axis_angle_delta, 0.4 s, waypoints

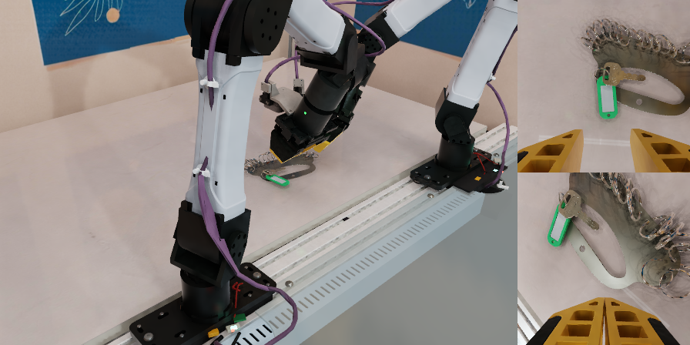R 183 -104 49, 5 52 -85, 53 -74 -42, 0. L 163 -1 76, 46 4 -89, 7 -100 0, 34. Camera -420 575 512, 65 -56 -50, -65 -76 0

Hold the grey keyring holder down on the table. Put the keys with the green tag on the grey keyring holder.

right position: 0.1 0.4 1.8; rotation: 0.63 -0.32 0.71 2.7
left position: -0.1 0.9 1.3; rotation: 0.29 0.08 0.95 1.8; gripper: 3.3
